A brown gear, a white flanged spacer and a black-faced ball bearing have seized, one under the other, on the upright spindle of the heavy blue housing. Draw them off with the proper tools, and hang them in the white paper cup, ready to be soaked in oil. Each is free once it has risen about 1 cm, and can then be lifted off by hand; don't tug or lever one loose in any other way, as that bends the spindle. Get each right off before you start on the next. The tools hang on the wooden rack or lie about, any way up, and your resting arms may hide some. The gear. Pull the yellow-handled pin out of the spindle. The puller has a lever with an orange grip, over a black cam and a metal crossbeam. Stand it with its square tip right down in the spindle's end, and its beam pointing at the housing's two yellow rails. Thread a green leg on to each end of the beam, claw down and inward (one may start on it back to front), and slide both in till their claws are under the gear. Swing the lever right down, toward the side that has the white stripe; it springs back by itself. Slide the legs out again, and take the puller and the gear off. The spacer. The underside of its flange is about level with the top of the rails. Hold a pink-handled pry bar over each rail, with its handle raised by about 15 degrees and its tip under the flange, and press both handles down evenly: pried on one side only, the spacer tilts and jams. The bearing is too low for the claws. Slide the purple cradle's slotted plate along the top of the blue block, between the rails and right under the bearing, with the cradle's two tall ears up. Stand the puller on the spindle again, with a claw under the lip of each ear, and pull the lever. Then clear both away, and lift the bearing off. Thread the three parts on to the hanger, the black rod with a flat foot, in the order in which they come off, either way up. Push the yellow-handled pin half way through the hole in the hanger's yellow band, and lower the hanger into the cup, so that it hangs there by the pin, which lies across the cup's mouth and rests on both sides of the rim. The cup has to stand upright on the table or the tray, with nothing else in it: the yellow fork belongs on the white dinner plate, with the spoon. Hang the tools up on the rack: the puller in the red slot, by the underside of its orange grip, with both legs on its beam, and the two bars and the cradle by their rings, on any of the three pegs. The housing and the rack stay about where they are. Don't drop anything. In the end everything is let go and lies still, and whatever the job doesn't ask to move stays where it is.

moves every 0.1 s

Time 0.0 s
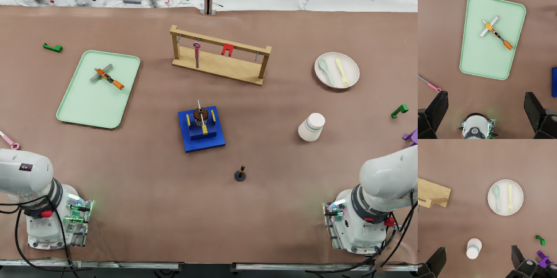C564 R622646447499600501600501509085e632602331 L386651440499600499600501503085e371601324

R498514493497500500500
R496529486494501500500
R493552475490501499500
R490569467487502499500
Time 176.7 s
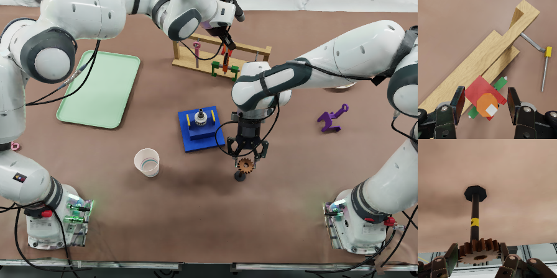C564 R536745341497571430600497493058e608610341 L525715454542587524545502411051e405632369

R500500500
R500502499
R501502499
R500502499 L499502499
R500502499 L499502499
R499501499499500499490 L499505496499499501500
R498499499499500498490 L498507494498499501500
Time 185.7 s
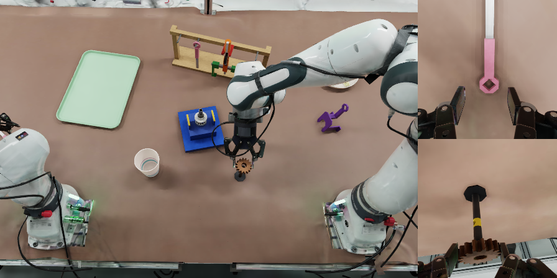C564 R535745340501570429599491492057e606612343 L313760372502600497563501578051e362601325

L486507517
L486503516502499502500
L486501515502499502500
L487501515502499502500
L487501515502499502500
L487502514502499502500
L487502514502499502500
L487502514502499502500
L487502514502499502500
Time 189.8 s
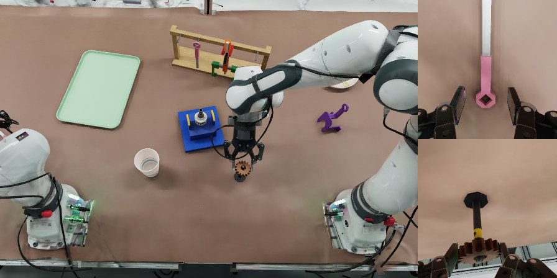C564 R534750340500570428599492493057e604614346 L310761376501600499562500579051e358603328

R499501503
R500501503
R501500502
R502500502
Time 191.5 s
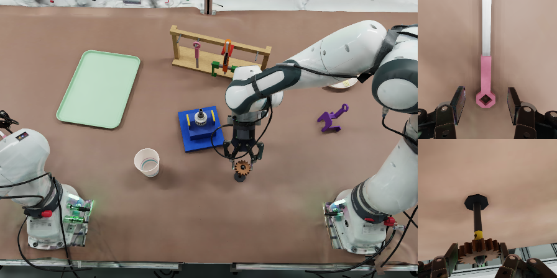C564 R535751341501570428599491493057e603615347 L310761376501600499562500579051e358603328

R499521500
R498527500
R497530500 L500509500
R496530500 L500518500
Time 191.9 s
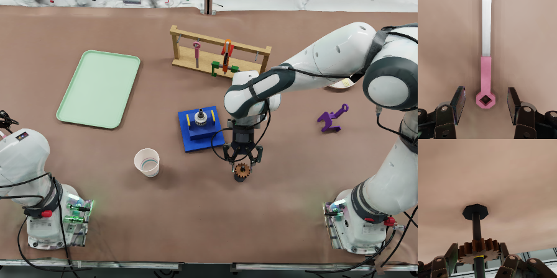C564 R535757340502570428599490493057e601618350 L310761377500600499562500579051e357603329

R496529501 L500525500
R496528502 L501529499
R496524502 L501529499
R496521502 L500526500
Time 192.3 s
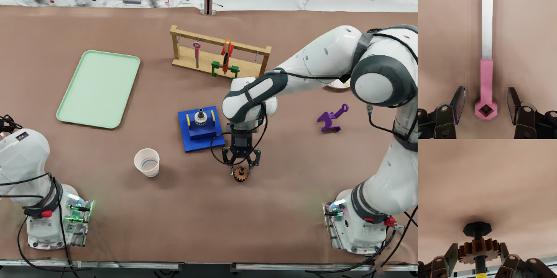C564 R534765340502569428599490493057e598623354 L310768376500600499562500579051e351605334

R497517501 L499517502
R497514501 L498510504
R498509501 L497503504
R500500500500500500490 L500500500
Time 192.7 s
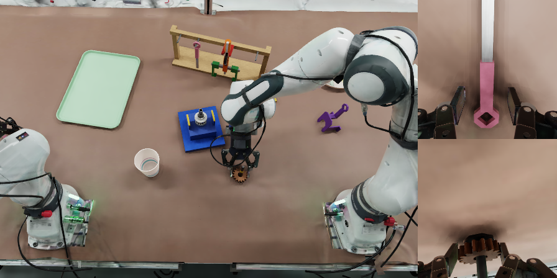C564 R534769340502569428599490493057e596626356 L310772375501600499562500579051e347607337

R500500500
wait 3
R499499499501500501490 L499497502
R499500500502500502490 L498493504500501500500
L498494504
L499494504
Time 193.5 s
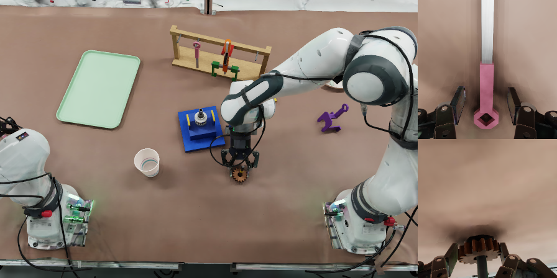C564 R534769340502569428599490493057e596626356 L310772376500600499562500579051e347607337

L500494503
L500494502
L500495502
R501499498 L500495501
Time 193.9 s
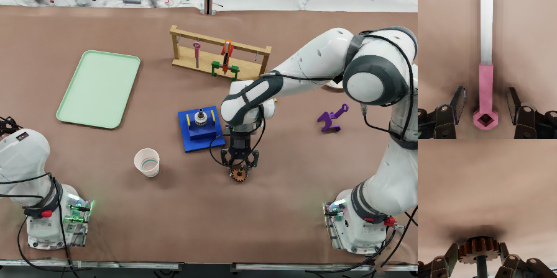C564 R533770341501570429599491493057e596626356 L310772376500600499562500579051e347607337

R501498497500500501521 L501495501500501500460
R501498497500501500521 L501495501500501500460
R501497497500501500521 L501495501500501500460
R501497498500501500516 L501496500499501499466
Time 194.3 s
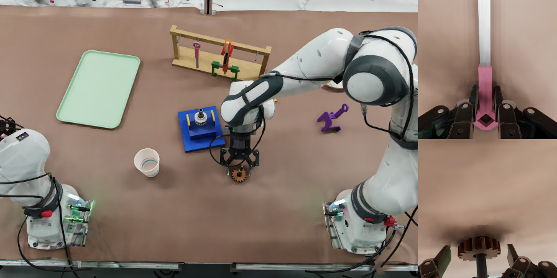C564 R533770341501570429599492493077e596626356 L310771377500600500562500578016e347607337

R502497498 L501497498499500499481
R502498498 L501497498499500499486
R502498498 L501497498499500499486
R502498498 L501497498499500499486
R502498498 L501497498
R501497498 L501497498
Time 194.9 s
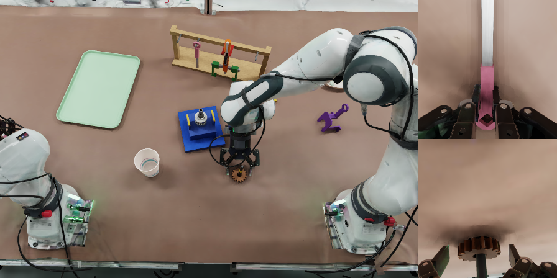C564 R534770341501570429599491493078e596626356 L310771377500600500562500578014e348607337

R501497498 L501497498
R501497499 L501497498
R500497499 L501497498
R500497499 L501497499
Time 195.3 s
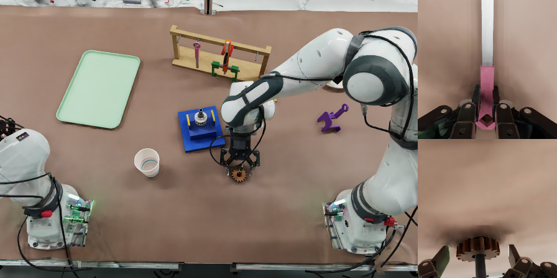C564 R534770340501570429599491494078e596626356 L310771376501600499562500578014e348607337

R500496499 L500497499
R500496499 L499498500
R500488508 L499498501
R500479517 L499498501
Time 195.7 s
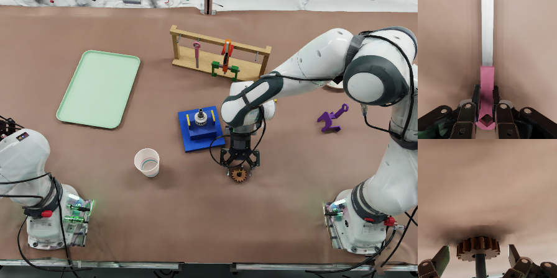C564 R534770340501570429599491494078e596626356 L310771376501600498562500578014e348607337

R502470526 L499498501
R505462532 L499498501
R502456548509500496500 L499485501
R499453560519500493500 L500472501
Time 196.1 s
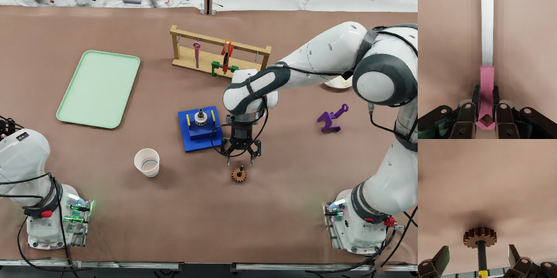C564 R534761350500574432599492492078e600621353 L310770376501600498562501578014e349606336

R490450571531500488500 L512466511500509500490
R483448574538500485500 L525463521499518500490
R477448576543500484470 L547467535498531499490
R474450577545501484470 L564473545497540498490
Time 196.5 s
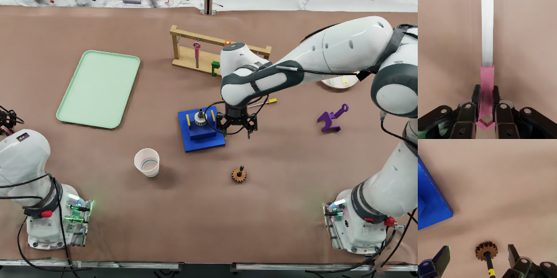C564 R531749370511591459598484490077e603614344 L314762380502600496572502569014e358603330

R473454579546502485470 L577478548496546498490
R474458582546502485487 L581480546495549498490
R472461584543503486500 L582479540495550498490
R470463585541503487500 L582478535495551498490
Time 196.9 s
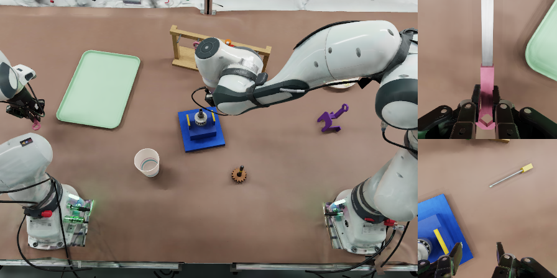C564 R524734392524597506596477482048e600612337 L339755392500599489596503527014e368601328

R457472583532503491500 L583476527494551499490
R445482580525503495500 L584474521494552500490
R432495575515502499500 L586472513494553501490
R424504572509502502500 L586470507494553502490
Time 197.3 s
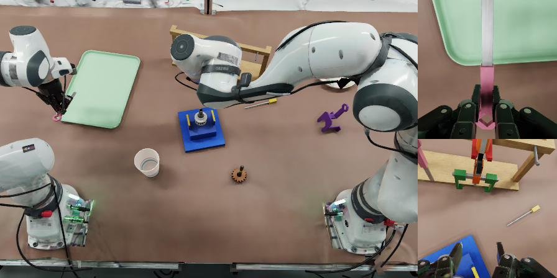C564 R511723411527591532595479478048e592617339 L364749398493598483597503476014e375601324

R421508570505501504500 L585468498494554503490
R420510569503499504500 L583467492494554504490
R439512577511499504500 L579466486494553504490
R459515584520500504500 L575466482495552505490
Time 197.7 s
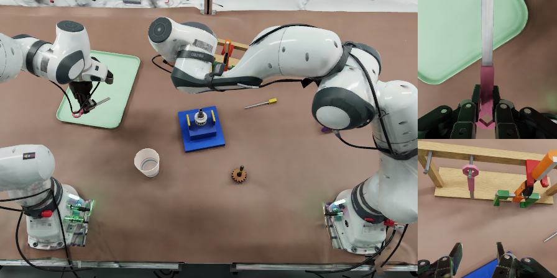C564 R488723431519590539597489479048e579635348 L392739393478596483566501425014e381601313

R488518581527502502500 L564468482496546505490
R507517573530503501500 L555471482497542505490
R516513556527504500500 L543476486498533504490
R519510543523504500500 L534481490498527502490
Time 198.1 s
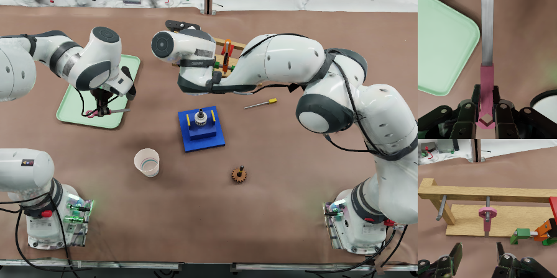C564 R486727450517579559597496478048e574642350 L407732386468594489535501406014e382602305

R516507527515503500500 L522488497499518501490
R512505516510503500500 L513493502499511500490
R509503510506503500500 L508496504499507499490
R507501507505503499500 L506498505499505499490
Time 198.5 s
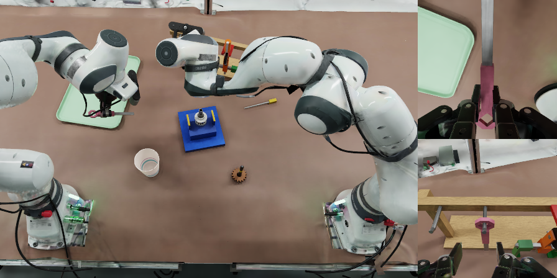C564 R489728454517573566597499477048e574643350 L411729384465594492524501403014e382602302

R507501507504503499500 L507498505500504499490
R507501507504503499500 L507498506500504499490
R508501508504503499500 L507498506500504499490
R508501508504503499500 L507498506500504499490
R508501508504503499500 L507498505500504499490
R508501508504503499500 L507498505500504499490
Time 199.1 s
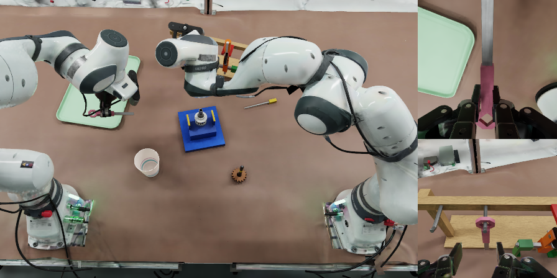C564 R488728454517573566597499477048e574643350 L411729384465593493523501403014e382602302

R508501508504503499500 L507498505500503499490
R507502507503502499500 L507499504
R505503504 L507499504
R503504501 L507499503
